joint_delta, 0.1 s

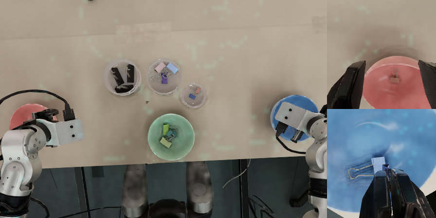R joints -64 -83 58 23 4 24 65, 292 -370 68, 16 -15 -98, 88 -42 21, 3. L joints -90 88 -78 2 -9 20 -74, 296 272 104, 13 4 -99, -99 -4 -14, 50. Camera 338 -4 722, -2 1 -100, -3 -100 -1

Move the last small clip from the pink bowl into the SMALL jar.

R491443485409521539528497 L535529485702509263491501
